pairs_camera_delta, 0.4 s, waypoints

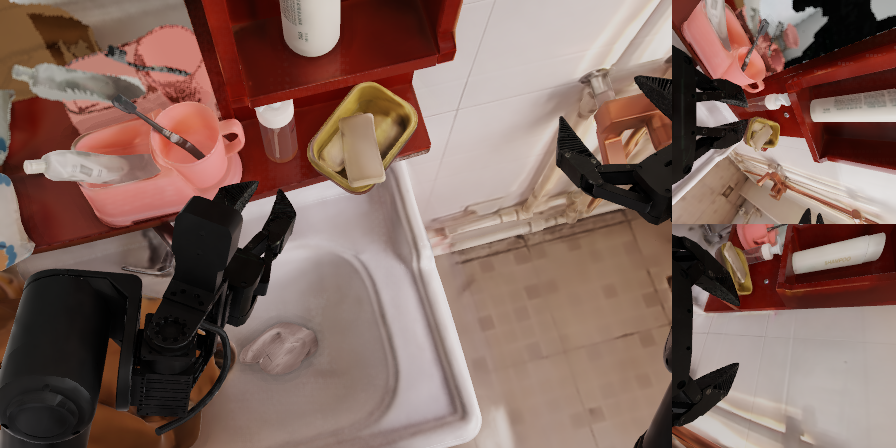R 274 -147 812, -45 -73 51, 88 -46 11, 95. L -77 -32 809, 26 -61 75, 94 33 -5, 24. Camera 902, 0 -31 -95

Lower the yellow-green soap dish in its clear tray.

L: position x=+144 y=-55 z=+67 rotation rx=-16.4 ry=-11.4 rz=+17.0 grip=-1
